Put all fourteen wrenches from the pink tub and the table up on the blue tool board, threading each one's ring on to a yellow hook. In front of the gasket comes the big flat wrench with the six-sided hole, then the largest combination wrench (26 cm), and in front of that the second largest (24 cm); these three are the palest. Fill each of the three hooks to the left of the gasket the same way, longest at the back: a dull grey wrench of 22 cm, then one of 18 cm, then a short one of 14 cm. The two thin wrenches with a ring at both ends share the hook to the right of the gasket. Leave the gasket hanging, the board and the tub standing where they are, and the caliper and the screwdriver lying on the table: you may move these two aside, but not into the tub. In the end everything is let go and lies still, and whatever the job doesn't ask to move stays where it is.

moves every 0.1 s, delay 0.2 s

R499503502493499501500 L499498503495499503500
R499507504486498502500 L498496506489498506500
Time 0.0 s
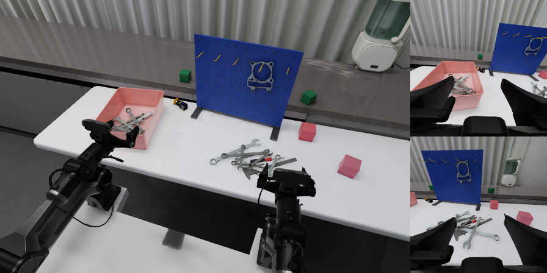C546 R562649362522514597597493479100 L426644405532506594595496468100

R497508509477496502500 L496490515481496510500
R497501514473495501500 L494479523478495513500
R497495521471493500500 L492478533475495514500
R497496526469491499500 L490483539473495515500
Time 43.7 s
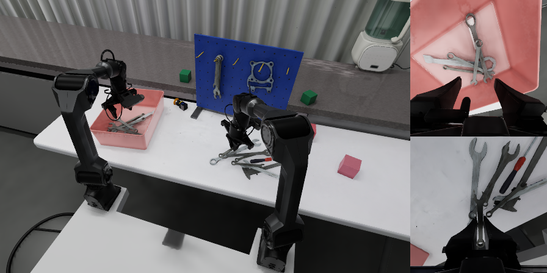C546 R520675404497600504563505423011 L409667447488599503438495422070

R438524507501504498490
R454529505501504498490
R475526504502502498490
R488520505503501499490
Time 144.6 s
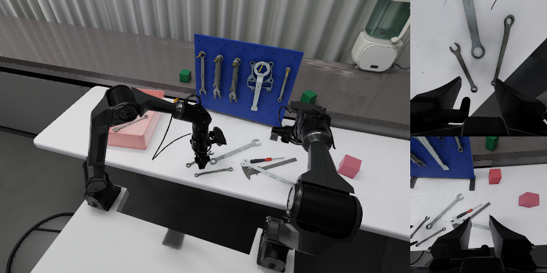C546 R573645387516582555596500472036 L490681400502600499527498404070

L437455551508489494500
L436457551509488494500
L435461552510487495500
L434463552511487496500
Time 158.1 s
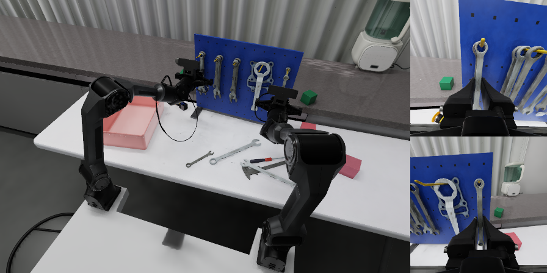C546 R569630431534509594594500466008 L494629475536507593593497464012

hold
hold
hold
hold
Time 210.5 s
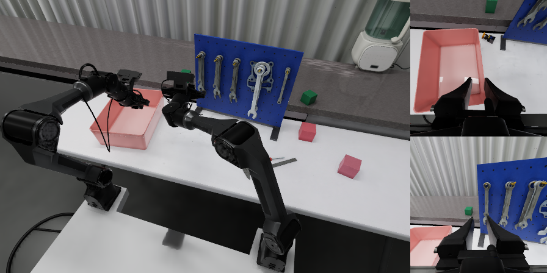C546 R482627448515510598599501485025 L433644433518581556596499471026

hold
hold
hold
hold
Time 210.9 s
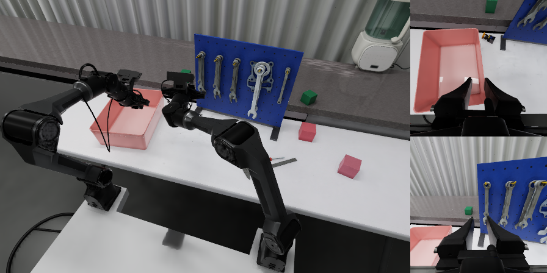C546 R482627448515511598599500485025 L433644433518581556596499471026

hold
hold
hold
hold
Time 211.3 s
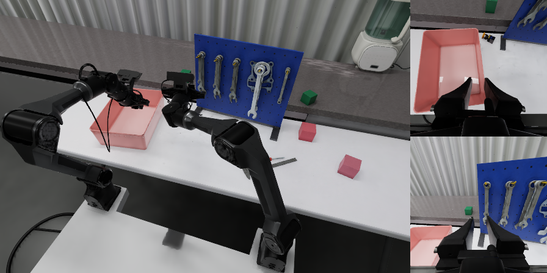C546 R482627448515511598599500485025 L433644433518581556596499471026

hold
hold
hold
hold
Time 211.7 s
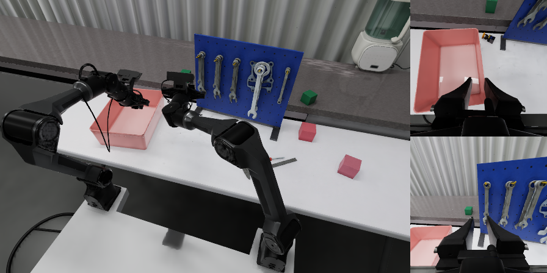C546 R482627448515511598599500485025 L433644433518581556596499471026

done
